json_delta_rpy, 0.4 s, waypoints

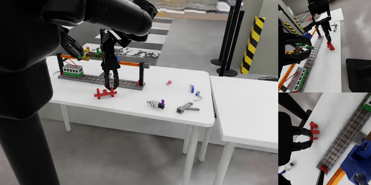R 443 -146 55, 1 1 -100, 50 -87 0, 12. L 483 37 208, 22 -57 -79, 5 82 -57, 15. Camera -420 -484 559, 84 19 -50, 22 -98 1

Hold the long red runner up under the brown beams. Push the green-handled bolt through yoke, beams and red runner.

{"right": {"position": {"x": -3.7, "y": -0.2, "z": 19.2}, "rotation": {"roll": -0.1, "pitch": 0.0, "yaw": 0.1}, "grip": 0.00}, "left": {"grip": 0.00}}
